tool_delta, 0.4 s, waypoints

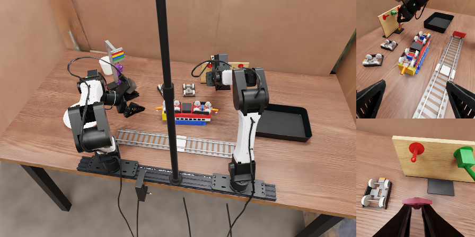R 175 802 960, -8 66 75, 100 0 10, 13. L -159 726 727, 83 46 32, 36 1 -93, 85. Camera 919, 0 75 66, 100 0 0

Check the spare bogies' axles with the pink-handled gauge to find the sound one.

R510555478493505506487 L501500500500500500500
